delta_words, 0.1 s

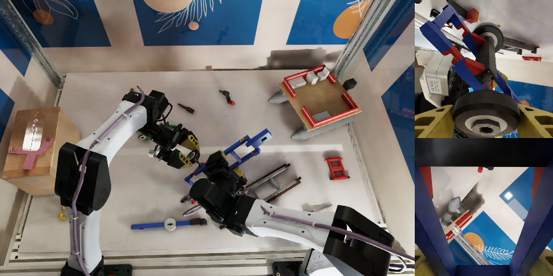R 63 758 336, 13 32 94, -63 -70 33, 64. L -40 752 346, 78 49 -38, 35 17 92, 47. Camera 905, 0 88 48, 100 0 0

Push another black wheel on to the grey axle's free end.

R right 0 tipaway 0 close 41 L down 3 tipnear 1 close 43
